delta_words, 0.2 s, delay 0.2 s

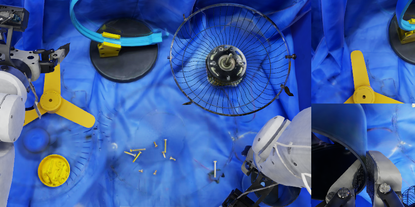R 213 918 117, 0 100 1, -79 -1 61, 2. L -245 815 359, 9 61 79, 99 1 -12, 120. Camera 1022, 0 96 27, 100 0 0

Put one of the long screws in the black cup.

R down 4 near 3 tipaway 0 open 17
